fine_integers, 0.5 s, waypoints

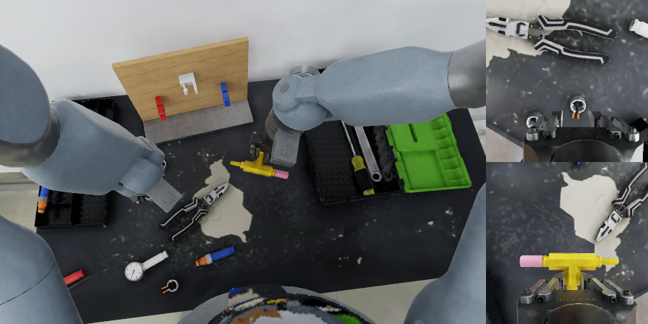R 414 -63 93, 2 20 -98, 28 94 20, 24. L 382 216 57, 15 15 -98, -70 72 0, 39. Camera 111 15 940, 34 -4 -94, -12 -99 0
41429,-6334,9261,-4491,-30845,-3217,2397,38151,21588,5720,-11025,27279,1242,3936

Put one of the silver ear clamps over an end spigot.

41437,-6358,9257,-4495,-30848,-3196,0,38036,22432,1515,-9254,28284,829,4016
